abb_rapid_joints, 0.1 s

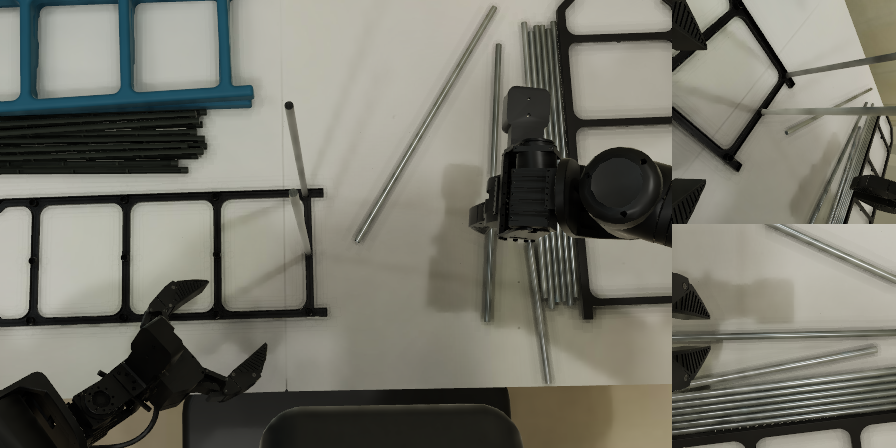R joints -67 -57 100 -111 -142 17 -62, 335 -201 76, 0 0 -100, -11 -99 0, 26. L joints 41 67 -21 -125 27 4 4, 228 146 67, 52 -56 -64, -74 -67 -1, 108. Camera 158 21 1156, 17 0 -99, -2 -100 0
T_ROB_R: MoveAbsJ [-66.9,-56.8,100.0,-111.0,-142.2,16.8,-62.2], vmax, fine, tool0;
T_ROB_R: g_MoveTo 25.6;
T_ROB_L: MoveAbsJ [41.1,66.5,-21.4,-124.9,27.1,4.1,4.0], vmax, fine, tool0;
T_ROB_L: g_MoveTo 107.8;

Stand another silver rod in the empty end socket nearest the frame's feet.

T_ROB_R: MoveAbsJ [-66.3,-57.2,100.4,-111.8,-141.5,16.0,-62.2], vmax, fine, tool0;
T_ROB_R: g_MoveTo 26.2;
T_ROB_L: g_MoveTo 107.7;
